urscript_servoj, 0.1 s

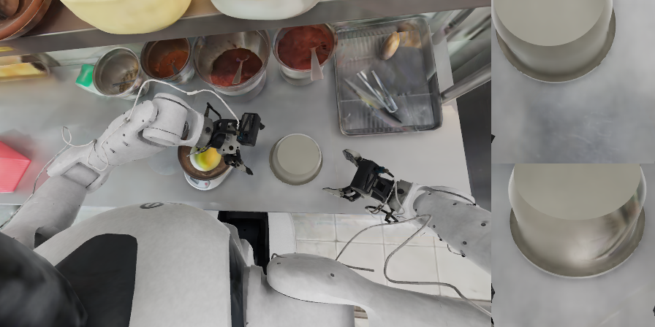R joints -82 25 23 -107 -52 -22 -61, 230 -356 97, 44 82 -37, 88 -47 0, 116. L joints 33 -71 -26 -108 28 -26 -59, 276 -147 149, -14 -76 -63, -98 18 0, 118. Camera 147 -201 696, 17 15 -97, 2 -99 -15
servoj([-1.4247, 0.4384, 0.4040, -1.8651, -0.9143, -0.3874, -1.0633]) # right
rq_move(10) # right
servoj([0.5751, -1.2476, -0.4599, -1.8781, 0.4848, -0.4569, -1.0223]) # left
rq_move(4) # left

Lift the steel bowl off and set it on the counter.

servoj([-1.4253, 0.4454, 0.3993, -1.8636, -0.9181, -0.3890, -1.0716]) # right
rq_move(8) # right
servoj([0.6192, -1.0630, -0.5410, -2.0940, 0.4143, -0.3824, -1.0469]) # left
